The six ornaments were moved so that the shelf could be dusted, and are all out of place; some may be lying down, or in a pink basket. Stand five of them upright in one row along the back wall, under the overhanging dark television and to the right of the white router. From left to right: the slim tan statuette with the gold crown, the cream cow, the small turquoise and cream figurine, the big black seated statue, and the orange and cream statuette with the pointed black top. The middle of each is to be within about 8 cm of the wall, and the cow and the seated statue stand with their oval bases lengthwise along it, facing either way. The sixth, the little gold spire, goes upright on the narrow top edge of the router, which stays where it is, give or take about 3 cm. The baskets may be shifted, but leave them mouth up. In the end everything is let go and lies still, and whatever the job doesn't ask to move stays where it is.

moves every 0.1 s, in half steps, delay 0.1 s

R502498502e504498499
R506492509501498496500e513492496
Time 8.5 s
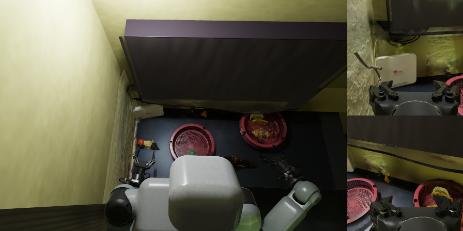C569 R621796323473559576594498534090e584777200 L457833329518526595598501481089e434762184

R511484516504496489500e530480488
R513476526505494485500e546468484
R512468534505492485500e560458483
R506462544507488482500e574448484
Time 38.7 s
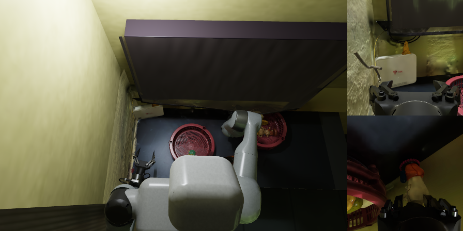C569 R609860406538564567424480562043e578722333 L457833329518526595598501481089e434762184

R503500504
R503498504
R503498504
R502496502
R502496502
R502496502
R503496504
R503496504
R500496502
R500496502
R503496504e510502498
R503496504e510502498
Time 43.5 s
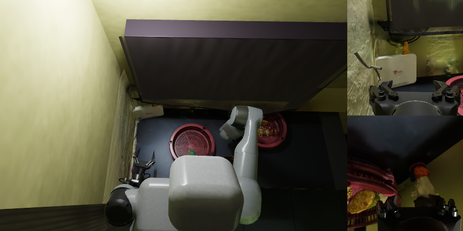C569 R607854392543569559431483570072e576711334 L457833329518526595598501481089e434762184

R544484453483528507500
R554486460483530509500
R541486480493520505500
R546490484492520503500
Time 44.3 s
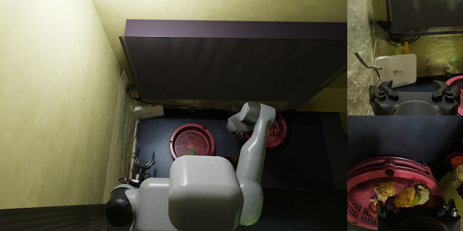C569 R624852376551582527459495591072e583700332 L457833329518526595598501481089e434762184

R552498482491520504500e542500486
R548500483493522505500
R549504477489524506500
R547502481491520504500
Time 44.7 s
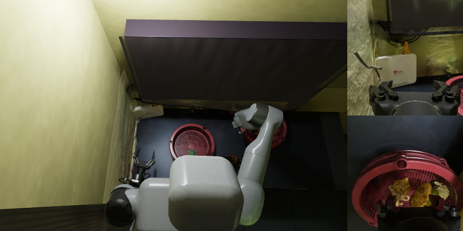C569 R633852370550586511474503596072e590700330 L457833329518526595598501481089e434762184

R542502484492516503500
R535502481491516504500e536514485
R536500483492514503500e536514485
R525504489497512505500
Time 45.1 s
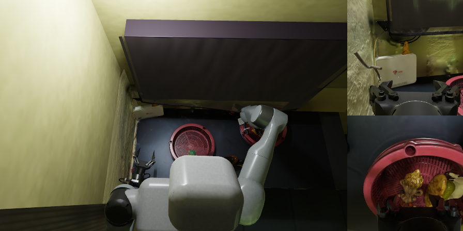C569 R642853366548587498486510598072e595703328 L457833329518526595598501481089e434762184

R519502491496510501500
R513506494498506500500
R510510498e515512493
R509510496498504502500
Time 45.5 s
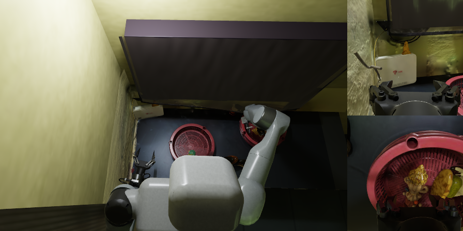C569 R644853364548588495490512599072e597704327 L457833329518526595598501481089e434762184

R509508496
R508506501
R506508497498502500500
R508508497
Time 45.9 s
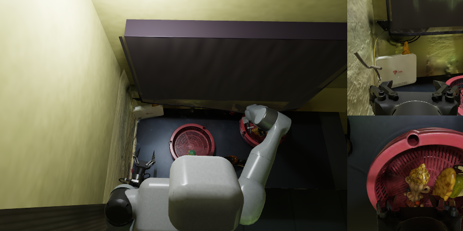C569 R646855364547588493491513599072e599706326 L457833329518526595598501481089e434762184

R504506499
hold
hold
hold
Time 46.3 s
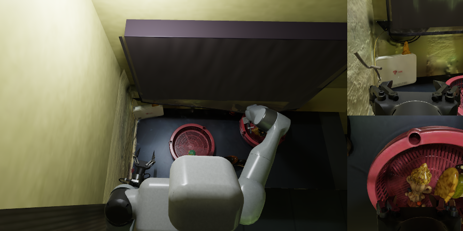C569 R647856363547588492492513599072e599708326 L457833329518526595598501481089e434762184

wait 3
R513524506508502501506
R524544508514500499506
R530548497512500498500
R517530495508500499500
R514524499506502499500
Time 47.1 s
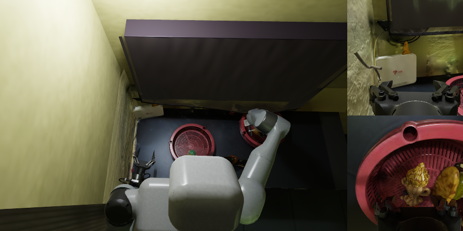C569 R651863365548588500491504600078e601714325 L457833329518526595598501481089e434762184

R513524504508500499500
R514524501506500499500
R512520498504500499500
R509514503506500499500
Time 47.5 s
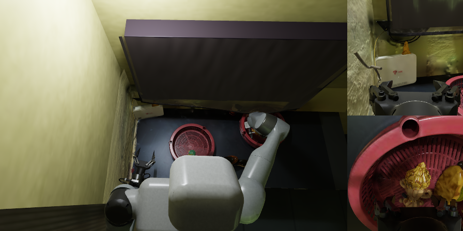C569 R653868366548588504492500600078e602718324 L457833329518526595598501481089e434762184

R506512501
R506510499
R506510501502500500500
R504510501504500499500
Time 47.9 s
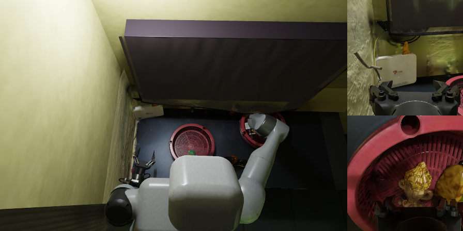C569 R654869366548587506492498600078e603720324 L457833329518526595598501481089e434762184

R506510501
R506506499
hold
hold
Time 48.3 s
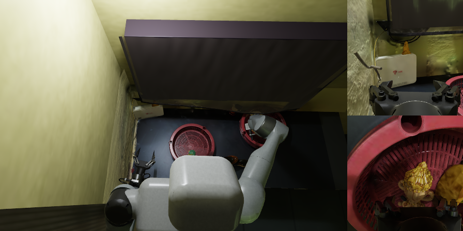C569 R655871366548587507492497600078e603721323 L457833329518526595598501481089e434762184

hold
hold
R498500502502500500460
R500500502502500500460
R500500498500500500460
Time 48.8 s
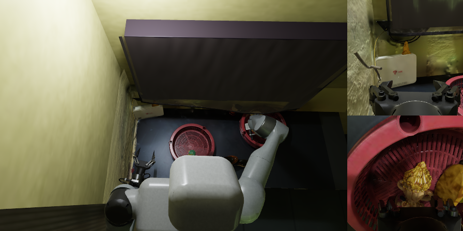C569 R655871367549587508492496600048e603721323 L457833329518526595598501481089e434762184

R499500496500500500460
R500500498500500500460
R500500498498500500460
R500500498498500500460
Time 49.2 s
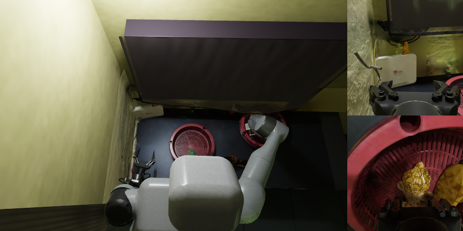C569 R655871367548587508492496600046e603721323 L457833329518526595598501481089e434762184

hold
hold
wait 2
R487480498501502504490
R477458498503504508490
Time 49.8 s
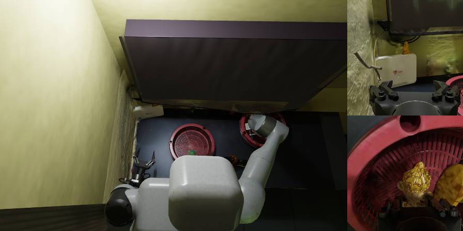C569 R654870365547588507492497600046e604718323 L457833329518526595598501481089e434762184

R456432502509508515490
R440418505512512522490
R421418504513516528490
R412422506514516530490
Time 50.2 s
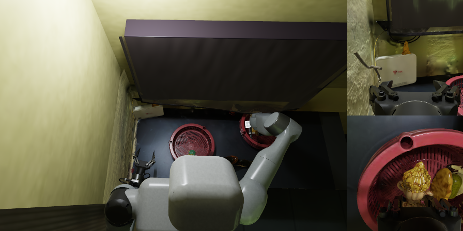C569 R642857365535593509500490600046e610704319 L457833329518526595598501481089e434762184

R416438505511514526490
R428452507510512523490
R434460504510510521490
R456472504508506513490
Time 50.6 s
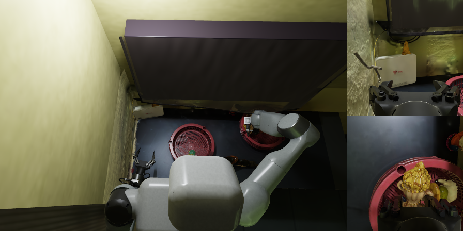C569 R628848365521597512510486598046e616693313 L457833329518526595598501481089e434762184

R454476506506506513490
R440474505507510515490
R428470505509510519490
R452478505506506513490
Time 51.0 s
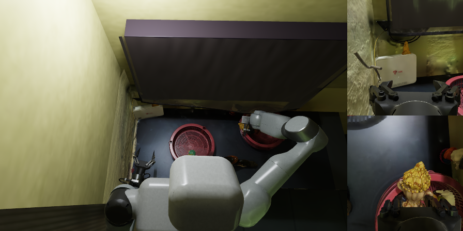C569 R615843365511598516518482597046e620689308 L457833329518526595598501481089e434762184

R454482504506506513490
R438480507507508515490
R424478506508510519490
R450484507506506513490
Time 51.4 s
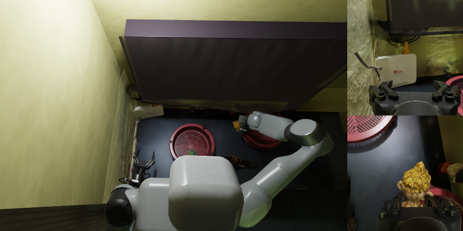C569 R605841365503598519524481595046e623688305 L457833329518526595598501481089e434762184

R452486505506506511490
R436486508507508515490
R422484508508510519490
R450488507506506513490
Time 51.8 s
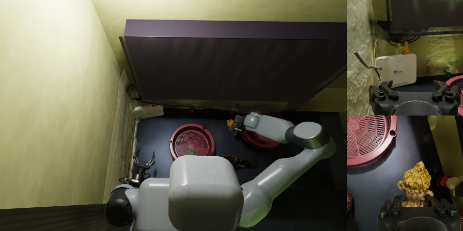C569 R592838366493597524532479593046e625689302 L457833329518526595598501481089e434762184

R450492503504506511490
R436492506507508515490
R422492506508508519490
R449496501504506513490
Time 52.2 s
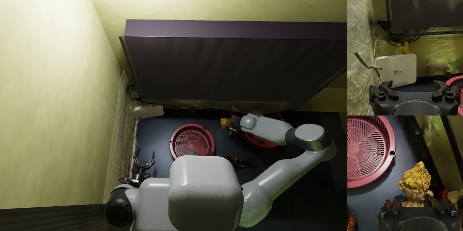C569 R582836367486595528538479590046e626691301 L457833329518526595598501481089e434762184

R450496505504506511490
R437496509507508515490
R421496510508508519490
R448498503504504511490
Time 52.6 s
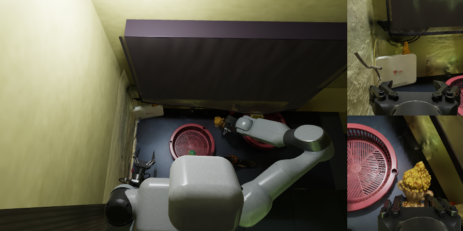C569 R570836369478592533544480587046e627694302 L457833329518526595598501481089e434762184

R450500505504504511490
R435500514505508515490
R423500512505508517490
R446500506504504511490
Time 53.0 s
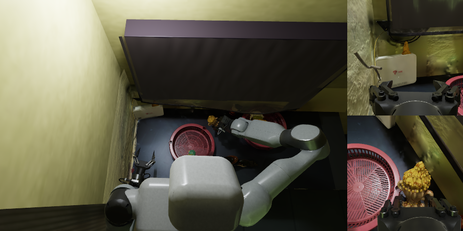C569 R559836371471588537551481584046e626698304 L457833329518526595598501481089e434762184

R447502508504504511490
R436502516507508515490
R424504518507508517490
R451504511504504509490
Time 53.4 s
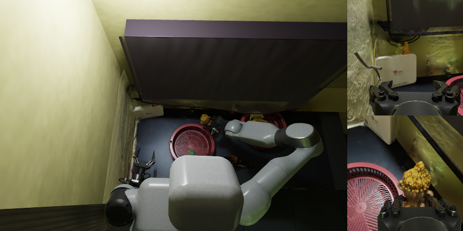C569 R544836374463582543557484580046e623704307 L457833329518526595598501481089e434762184

R452506515504504509490
R442506525507508515490
R427508523505508517490
R453508513502504510490
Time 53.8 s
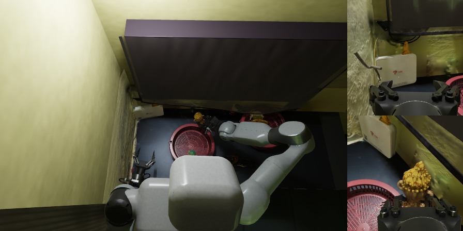C569 R534838377458577547562487577046e619709312 L457833329518526595598501481089e434762184

R453508519504504509490
R443510531507508515490
R430514531507508517490
R455512518504504509490
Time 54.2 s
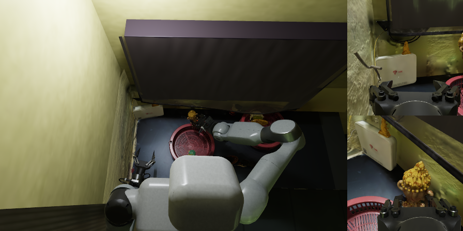C569 R523839382453571552567490574046e614716316 L457833329518526595598501481089e434762184

R455514520504504509490
R447516534506508513490
R435522536505508515490
R455516522502504510490
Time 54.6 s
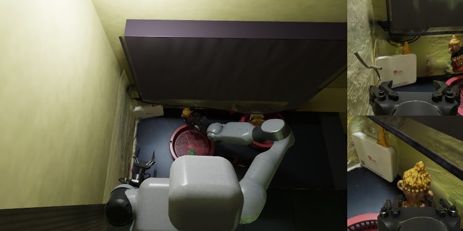C569 R515842387450566556570493571046e609723319 L457833329518526595598501481089e434762184

R458518526504504509490
R452522539506506513490
R442528539505508515490
R460520524504504509490
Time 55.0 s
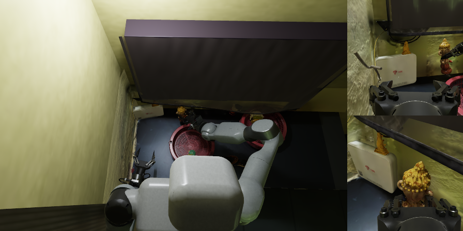C569 R506846393447560560573497568046e602732321 L457833329518526595598501481089e434762184

R460522526504504509490
R457526540504506511490
R447534544504506513490
R462522527504504509490
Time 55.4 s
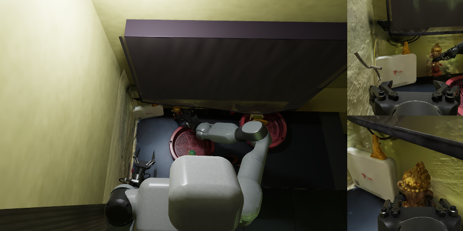C569 R496852401444553564576502565046e593742322 L457833329518526595598501481089e434762184

R470522524503504508490
R473522529503504508490
R472524527503504508490
R475520521503504506490
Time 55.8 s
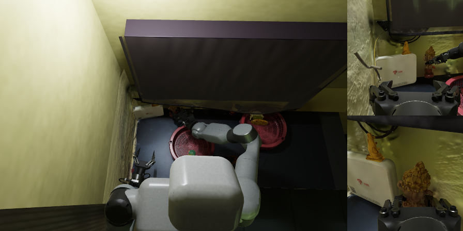C569 R491857406443549567577504563046e585750321 L457833329518526595598501481089e434762184

R481514516
R484510513501502504490
R490508512e488524488
R494510509e492524487
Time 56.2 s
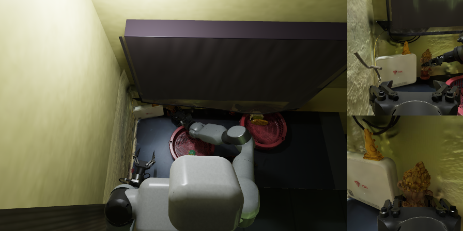C569 R488860408443547567578505562046e580755320 L457833329518526595598501481089e434762184

R495508507500502502490
R495506507
R493506507503502504490
R494504509
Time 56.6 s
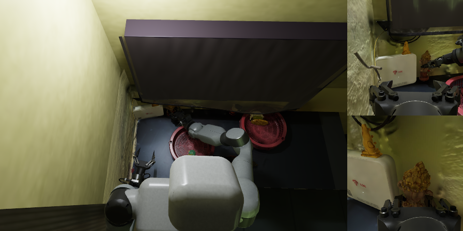C569 R488862409443546568578506562046e579758318 L457833329518526595598501481089e434762184

R495506507
R497500507
R499498504
R498496502
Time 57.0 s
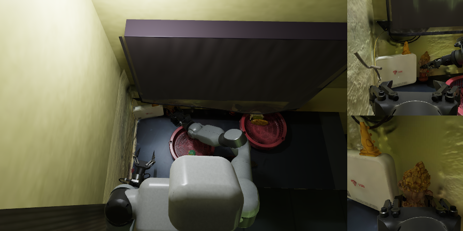C569 R487863410443546568579506561046e577760318 L457833329518526595598501481089e434762184

R499496504
R499496504
R499496504
R499496504
R501496504
R501496504
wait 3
R500498502500500500524
R500498502500500500524
R500498502500500500520
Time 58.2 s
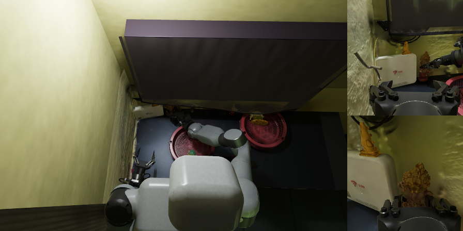C569 R487863410443545569579506561063e577760318 L457833329518526595598501481089e434762184

R502500500500500500506
hold
hold
hold
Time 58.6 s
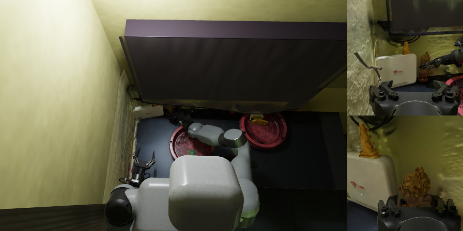C569 R487863410443545569579506561068e578759318 L457833329518526595598501481089e434762184

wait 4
R516492475500500500507
R532484453500500500507
R538486452498500498505
R540490452
R539490444
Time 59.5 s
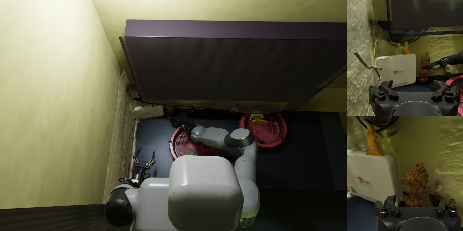C569 R492860402443545569579506561075e586756317 L457833329518526595598501481089e434762184

R543496433
R529500458
R525500459
R529494448502500498500
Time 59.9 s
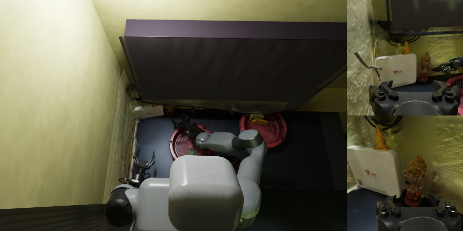C569 R498859392443546569579506561075e595753315 L457833329518526595598501481089e434762184

R536500432e552498470
R525502457e538506473
R527502457
R526494444
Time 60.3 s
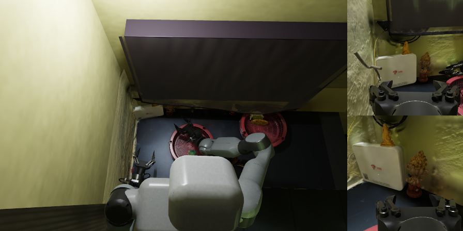C569 R503857382444545569579505561075e603752311 L457833329518526595598501481089e434762184

R531498427498502498500
R522502451
R518498452
R522490443500500498500e539500467
